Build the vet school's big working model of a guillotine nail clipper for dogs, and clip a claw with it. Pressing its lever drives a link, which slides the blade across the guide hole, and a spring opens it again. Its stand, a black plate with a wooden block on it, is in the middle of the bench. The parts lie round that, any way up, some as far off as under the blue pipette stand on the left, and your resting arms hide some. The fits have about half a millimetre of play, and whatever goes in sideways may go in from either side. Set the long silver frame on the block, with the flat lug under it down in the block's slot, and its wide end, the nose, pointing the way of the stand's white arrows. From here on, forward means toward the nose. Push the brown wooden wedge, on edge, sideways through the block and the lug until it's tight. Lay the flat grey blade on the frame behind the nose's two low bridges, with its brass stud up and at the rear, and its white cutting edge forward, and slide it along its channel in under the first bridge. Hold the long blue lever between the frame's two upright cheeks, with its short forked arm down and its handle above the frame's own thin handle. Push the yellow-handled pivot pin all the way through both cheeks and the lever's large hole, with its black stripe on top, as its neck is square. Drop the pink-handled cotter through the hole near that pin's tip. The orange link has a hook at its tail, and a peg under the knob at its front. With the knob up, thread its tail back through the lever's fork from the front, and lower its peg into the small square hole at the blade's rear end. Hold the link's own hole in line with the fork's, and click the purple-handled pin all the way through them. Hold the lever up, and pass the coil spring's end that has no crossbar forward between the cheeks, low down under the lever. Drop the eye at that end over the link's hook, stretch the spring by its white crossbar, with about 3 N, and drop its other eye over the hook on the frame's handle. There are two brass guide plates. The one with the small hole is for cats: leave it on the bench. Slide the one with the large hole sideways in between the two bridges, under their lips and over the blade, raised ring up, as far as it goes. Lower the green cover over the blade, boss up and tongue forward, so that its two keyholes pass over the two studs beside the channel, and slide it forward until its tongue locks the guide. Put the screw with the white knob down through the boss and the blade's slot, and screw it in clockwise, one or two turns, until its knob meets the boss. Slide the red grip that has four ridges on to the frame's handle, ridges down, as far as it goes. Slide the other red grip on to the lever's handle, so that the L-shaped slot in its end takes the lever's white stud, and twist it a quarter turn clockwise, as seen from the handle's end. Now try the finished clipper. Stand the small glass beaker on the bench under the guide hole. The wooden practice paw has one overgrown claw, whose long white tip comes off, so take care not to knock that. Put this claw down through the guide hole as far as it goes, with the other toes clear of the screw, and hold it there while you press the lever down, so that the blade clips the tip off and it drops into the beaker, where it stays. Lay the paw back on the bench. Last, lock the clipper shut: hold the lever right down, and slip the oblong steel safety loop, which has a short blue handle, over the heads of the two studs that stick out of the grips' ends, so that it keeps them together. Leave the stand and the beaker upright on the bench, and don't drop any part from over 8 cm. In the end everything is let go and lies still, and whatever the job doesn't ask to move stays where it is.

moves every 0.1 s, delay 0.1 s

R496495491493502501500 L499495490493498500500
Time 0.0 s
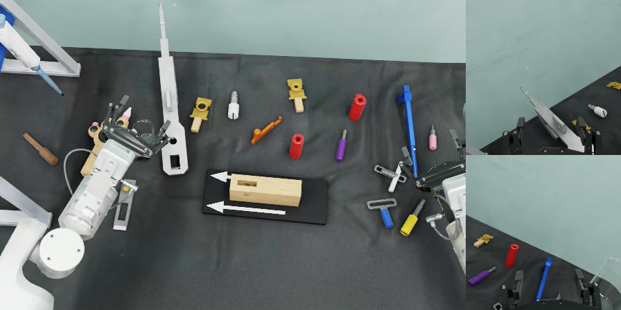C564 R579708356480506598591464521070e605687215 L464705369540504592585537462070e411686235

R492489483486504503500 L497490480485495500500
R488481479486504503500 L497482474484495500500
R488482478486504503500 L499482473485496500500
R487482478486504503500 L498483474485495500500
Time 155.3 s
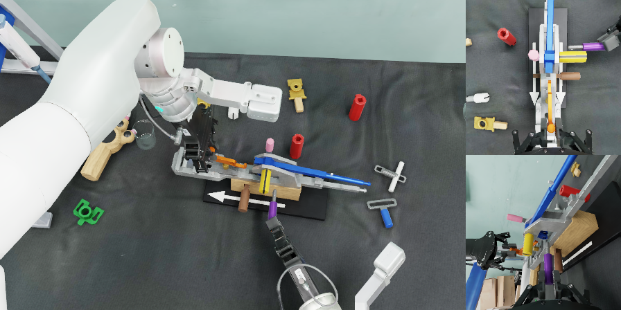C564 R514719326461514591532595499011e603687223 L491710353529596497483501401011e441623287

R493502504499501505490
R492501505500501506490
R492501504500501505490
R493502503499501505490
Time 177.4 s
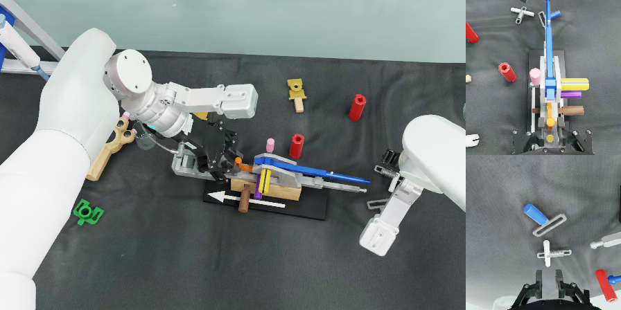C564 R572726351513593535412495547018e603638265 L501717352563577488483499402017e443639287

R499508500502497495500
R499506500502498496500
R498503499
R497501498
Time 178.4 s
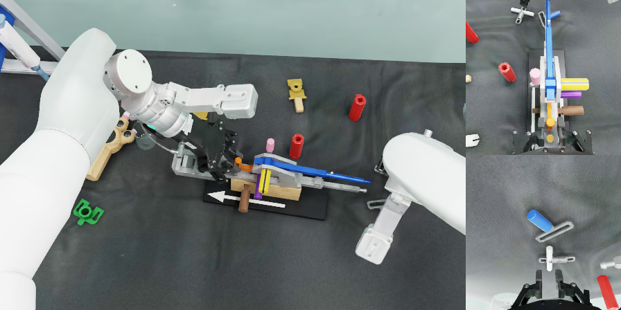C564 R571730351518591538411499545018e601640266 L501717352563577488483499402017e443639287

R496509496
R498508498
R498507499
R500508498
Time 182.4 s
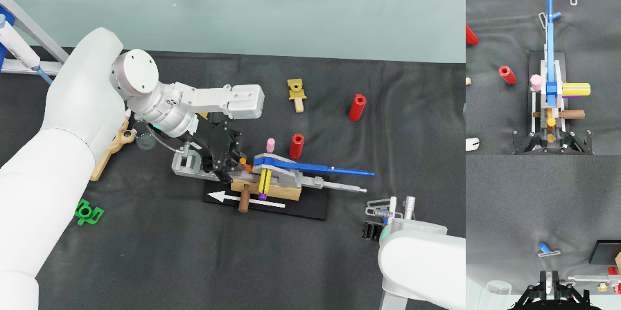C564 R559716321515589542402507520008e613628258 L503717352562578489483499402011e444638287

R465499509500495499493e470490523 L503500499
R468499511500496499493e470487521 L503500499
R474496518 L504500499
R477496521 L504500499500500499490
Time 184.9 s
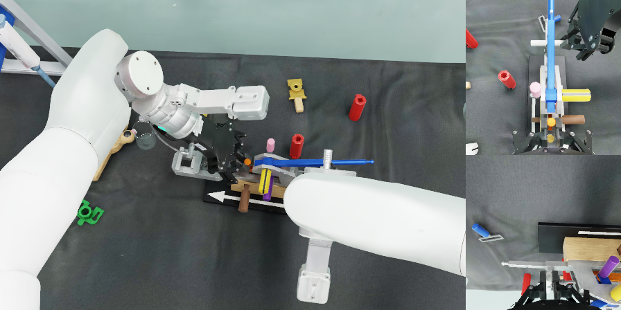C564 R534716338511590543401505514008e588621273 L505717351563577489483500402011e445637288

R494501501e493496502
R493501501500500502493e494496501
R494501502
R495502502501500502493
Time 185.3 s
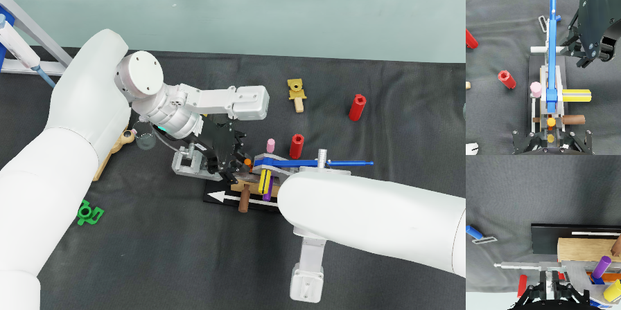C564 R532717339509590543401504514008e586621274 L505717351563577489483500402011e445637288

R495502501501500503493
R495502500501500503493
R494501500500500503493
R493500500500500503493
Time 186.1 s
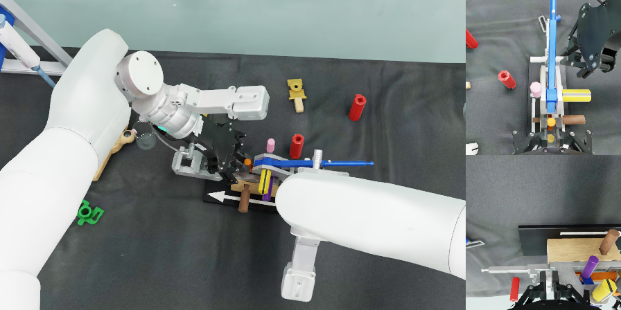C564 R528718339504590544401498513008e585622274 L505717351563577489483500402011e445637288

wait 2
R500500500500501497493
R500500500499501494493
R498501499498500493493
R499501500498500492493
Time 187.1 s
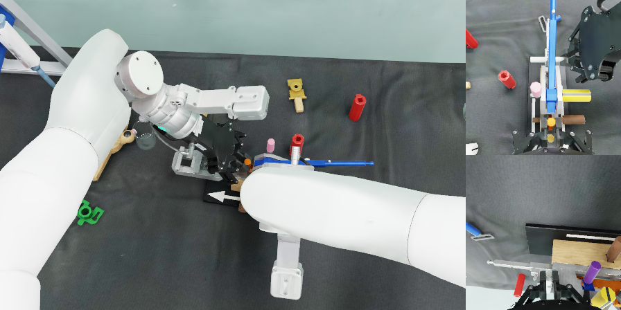C564 R528718339520589541402515515008e575622276 L505717351563577489483500402011e445637288

R501501499499500495493
R502501500e494493500
R504501499e498492499
R504498500
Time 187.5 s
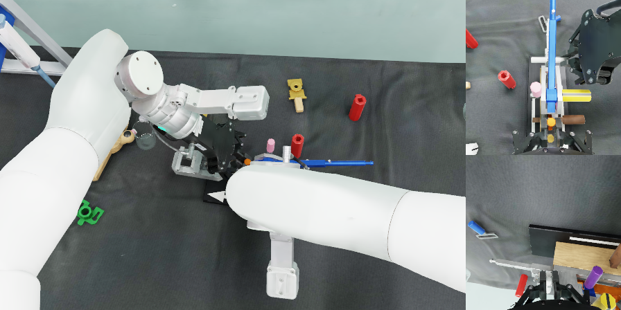C564 R528718339524589539403520515008e571622277 L505717351563577489483500402011e445637288

R504499499
R505500498
R506500498
R506500498
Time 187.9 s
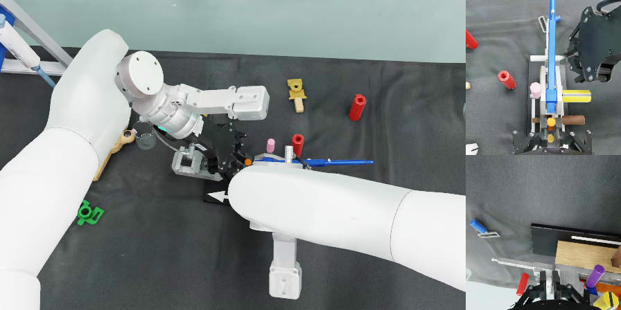C564 R529718339524589539403520515008e572621277 L505717351563577489483500402011e445637288

R506500499
R506500499
R505500499
R504500499e498495499
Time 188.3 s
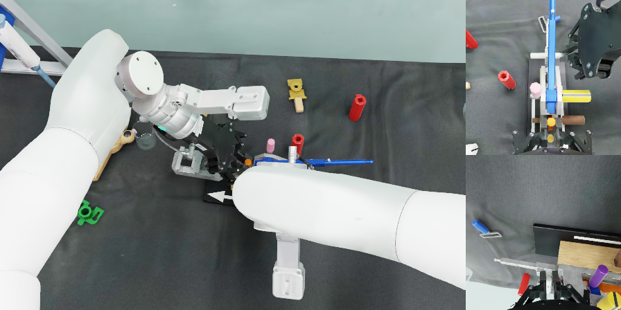C564 R530717339524589539403519515008e572620277 L505717351563577489483500402011e445637288

R503500499e498495500
R503500499
R502500499
hold
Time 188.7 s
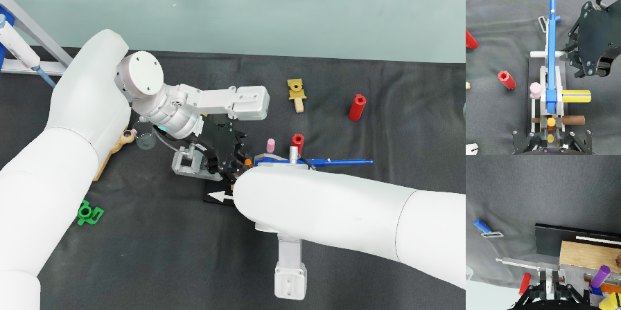C564 R530717339524589540403520515008e572619277 L505717351563577489483500402011e445637288

hold
hold
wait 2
R501502499500501502493
R501502499501501503493
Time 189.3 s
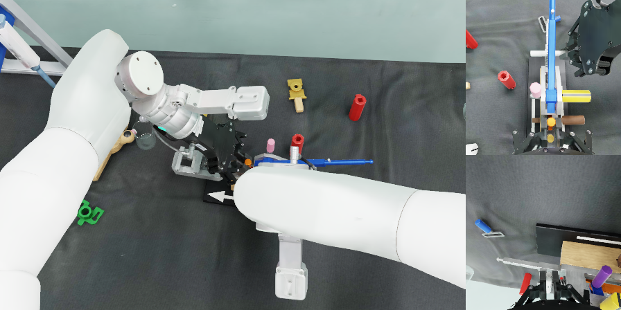C564 R531717339524589540403520515008e573619276 L505717351563577489483500402011e445637288

R501502500501501504493
R501502500501500505493
R501502500501500506493
R501502500501500506493
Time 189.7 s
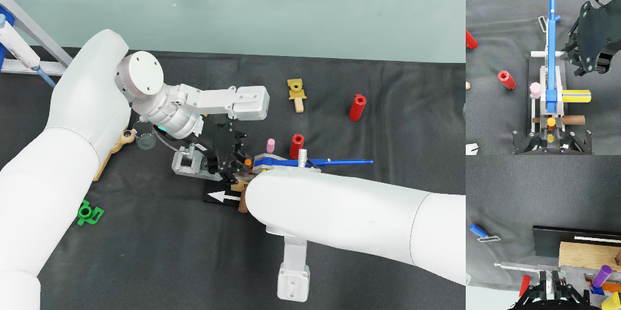C564 R531718338519589541402513516008e576619276 L505717351563577489483500402011e445637288

R500502500501500506493
R500502500501500506493
R500502500501500505493
R500502500501500505493
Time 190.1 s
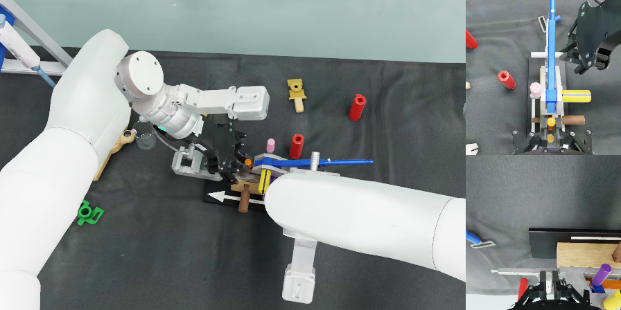C564 R531719338511590542401505516008e581619275 L505717351563577489483500402011e445637288

R499502500500500504493
R500502500500500503493
R499501500
R498501500
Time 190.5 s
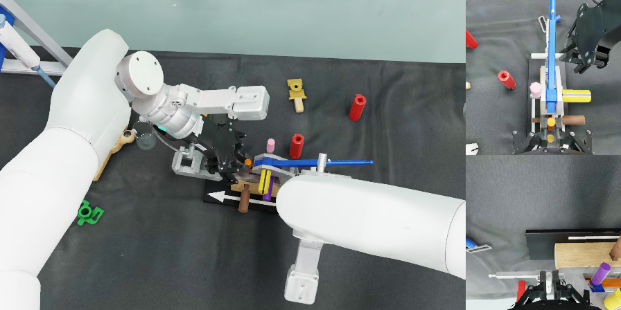C564 R531720339507590543401500516008e584620274 L505717351563577489483500402011e445637288

R497500500
R497500501
R498500501
hold
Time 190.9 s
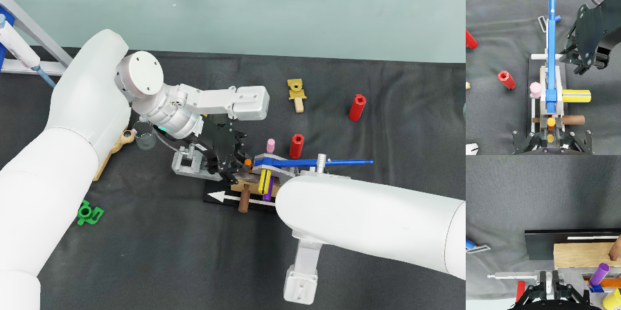C564 R530720339506590543401499516008e584620274 L505717351563577489483499402011e445637288

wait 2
R499500500500500501514 L500500500500500499514
R500500500500500501508 L500500500500500499513
R500500500500500500505 L500500500500500499510
L502499499
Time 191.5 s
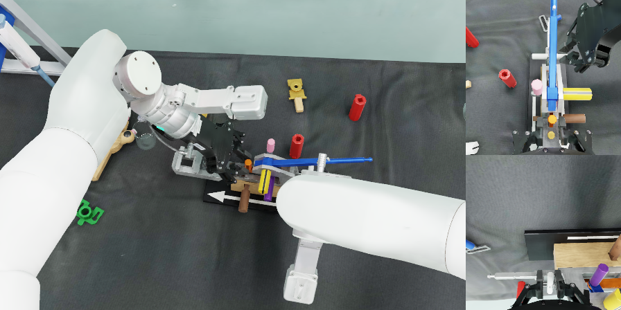C564 R530720339506590543401499516016e584620274 L505717352563577489483500401022e445637288

L502500499
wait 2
R499497499 L498497500
R499494497 L496494500
R499487495 L492489502
R499483493 L489485502
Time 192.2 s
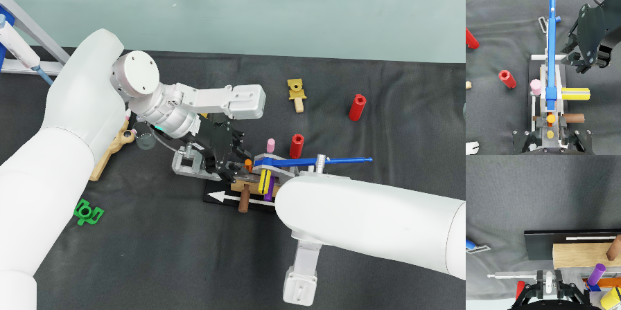C564 R530719337506590542401499516016e584619274 L504716351563576489483500402022e444637287

R499482494 L488485503
R499484494 L489486502
R493484498499500502500 L488493512499492502500
R487483501498500503500 L485499522498485503500
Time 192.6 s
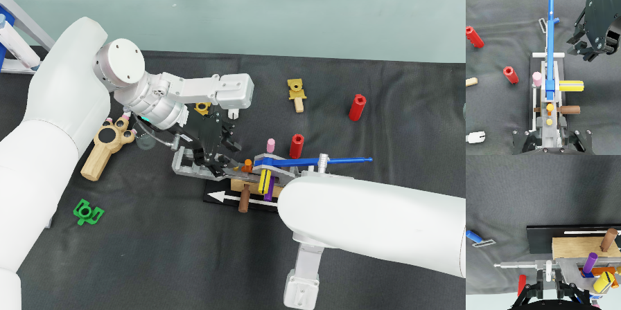C564 R529713335506591542401499516016e586616273 L500711353563577490485499401022e441634287

R480480508497499505500 L485501522499483503500
R473478513496498507500 L487502518499484503500
R481484512498499505500 L492500509499491502500
R482490516497500505500 L494500509499490502500
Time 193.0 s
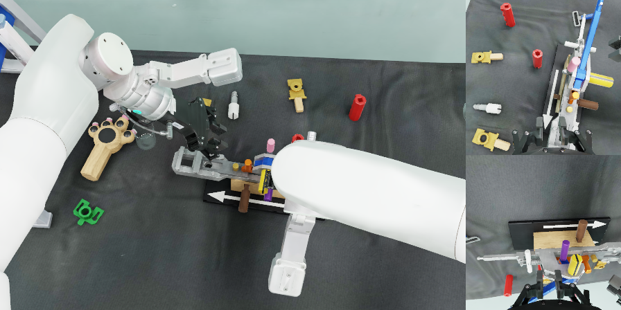C564 R521706337498593537401493514016e583614273 L495711361561579502507497400022e438632287

R476493520495500507500 L492501512499485503500
R483495516497500505500 L494499507499490502500
R490501513498500503500 L495499506499490501500
R491504515498501502500 L493500511499485502500
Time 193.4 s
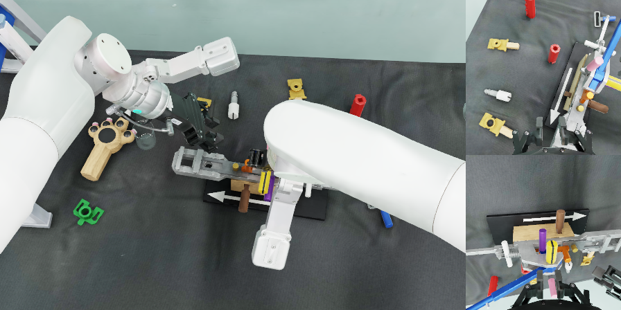C564 R514704343491594532402486514016e578616275 L492712365558581511524496403022e435630286

R491503514499501502500 L493500510499483503500
R492503511499501502500e492513503 L494500509499483502500
R496502506e497511502 L495501507498484502500
R498501502 L494502508498484503500
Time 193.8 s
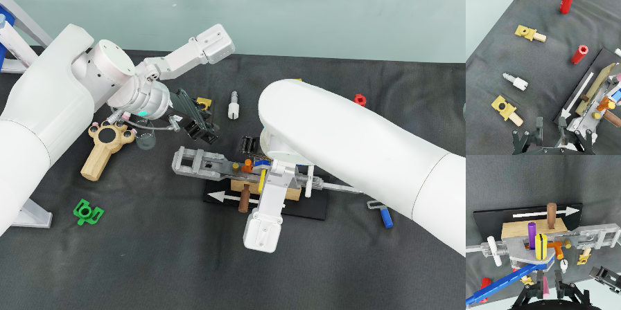C564 R511705348489595530402484515016e574620276 L489713369550583523548495412022e432628285

L495503507498484502500
L495504506498483502500e493507498
L494507505498483503500e494510498
L497508503498484501500
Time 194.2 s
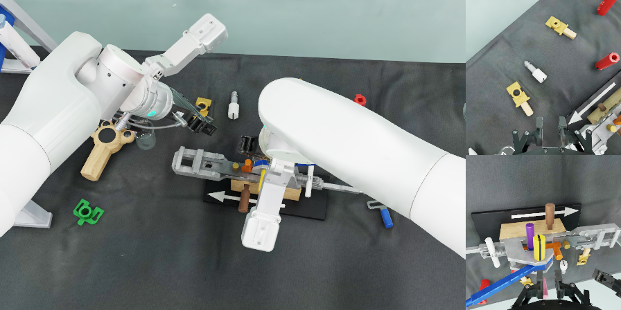C564 R511705348489595530403484516016e574621276 L486715373538586534571496430022e430629285

L495510503498484502500
L493511502498483503500
Re503506500 L495512501498483503500
Re503507500 L497514500498484502500
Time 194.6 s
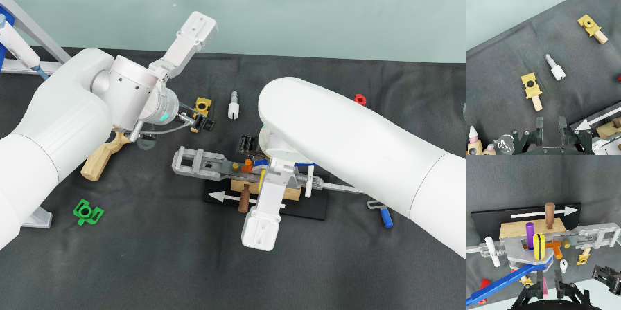C564 R511705348489595530402484515016e574621276 L483718375526588540586498448022e430633284

L496515500498484502500
L495514500498486502500
L498509500499491501500
L499508501500495501500
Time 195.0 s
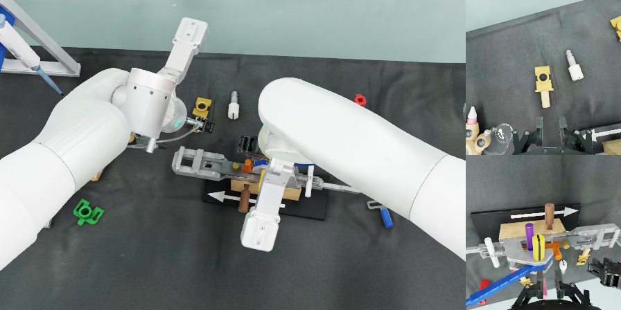C564 R511705348489595530403484515016e575623277 L481723375515590542595499468022e432637285

L500508502500496501500
L500508502499497501500
L500507502499497500500
L499507502500497500500
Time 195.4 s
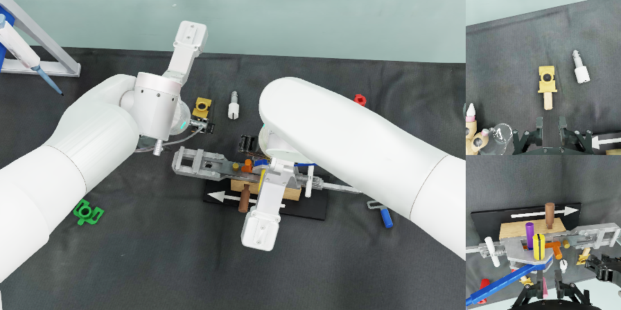C564 R511705348489595530403484516016e575623277 L481726376512590542596500473022e435639285

L499507502500497501500
L500505501
hold
hold
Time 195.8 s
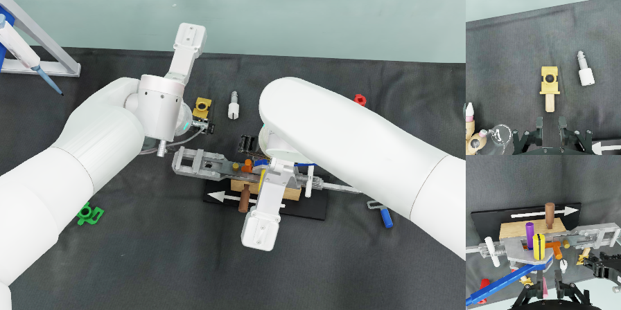C564 R511705348489595530403484515016e575623277 L480728376510590543597501477022e437641286

hold
hold
R500500500500500500484 L501508503
R500500500500500500484 L502514505
R500500500500500500493 L502515504
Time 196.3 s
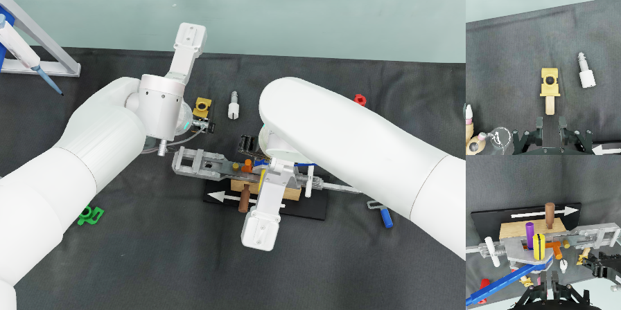C564 R511705348489595530403484515003e575623277 L481730377510590543597500477022e438642286

L500510502
L500508503
L500508503
L500508503
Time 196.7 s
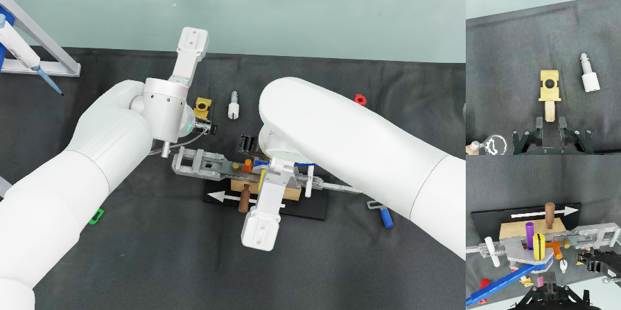C564 R511705348489595530403484515000e575623277 L481734379510590543597500477022e442644286

L499507503
L500507503
L500508502
L500506501
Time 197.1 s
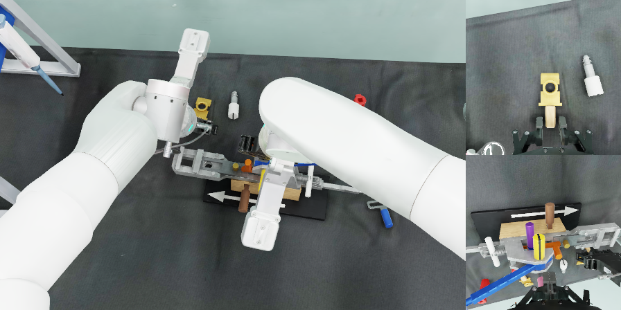C564 R511705348489595530403484515000e575623277 L482737380510590543597500477022e446646286

L499503500
hold
hold
hold
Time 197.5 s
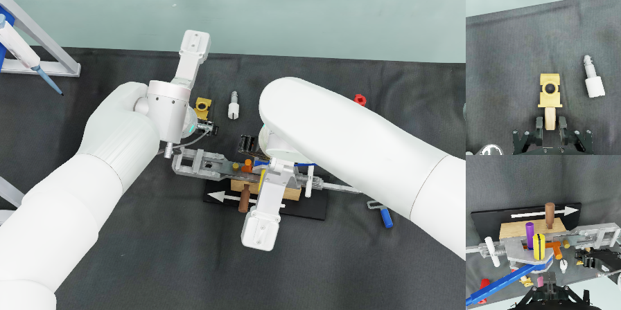C564 R511705348489595530403484515000e575623277 L482737380510590543597500477022e447647286

L499501500500500500477
L499501500500500500477
L500500500500500500487
L500500500500500500487
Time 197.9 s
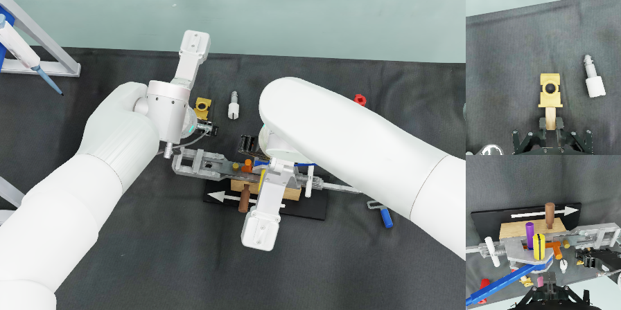C564 R511705348489595530403484515000e575623277 L482737380510590543597500477014e446647286

L500500500500500500487
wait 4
L500490500
L499480500
L499468497
L499463493
L500468493502500499490
